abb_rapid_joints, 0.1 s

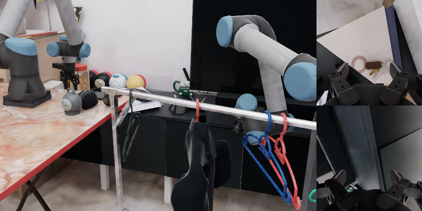R joints -139 -14 127 -255 -117 129, 355 -259 610, 82 12 -55, -56 25 -79, 84. L joints -182 -46 112 -156 -90 200, 556 712 627, -1 0 -100, 37 93 0, 76. Camera -1286 -336 1213, 91 26 -32, 27 -96 0
T_ROB_R: MoveAbsJ [-138.8,-14.1,127.4,-255.0,-116.9,128.9], vmax, fine, tool0;
T_ROB_R: g_MoveTo 84.4;
T_ROB_L: MoveAbsJ [-182.2,-46.4,112.3,-155.6,-90.0,199.5], vmax, fine, tool0;
T_ROB_L: g_MoveTo 76.4;

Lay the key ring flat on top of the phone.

T_ROB_R: g_MoveTo 84.6;
T_ROB_L: MoveAbsJ [-181.9,-46.7,111.5,-154.5,-90.0,197.1], vmax, fine, tool0;
